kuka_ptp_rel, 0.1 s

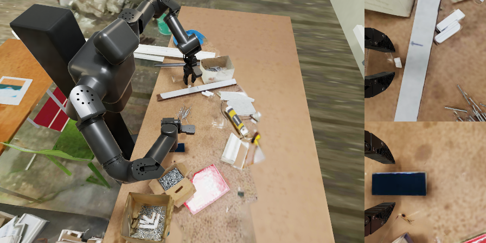R joints -58 -35 96 -108 -135 24 -74, 268 -56 48, 0 0 -100, 25 -97 0, 81. L joints -88 87 -125 -113 45 51 -20, 253 468 51, 0 0 -100, -76 -66 0, 42. Camera 448 -538 1126, -13 52 -85, 97 24 0

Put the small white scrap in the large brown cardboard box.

R: PTP_REL {A1 0.28, A2 0.40, A3 0.43, A4 1.37, A5 0.92, A6 0.30, A7 1.29}
R: GRIP(79.9)
L: PTP_REL {A1 0.99, A2 -1.36, A3 -0.45, A4 1.87, A5 2.99, A6 -1.25, A7 2.63}
L: GRIP(41.5)
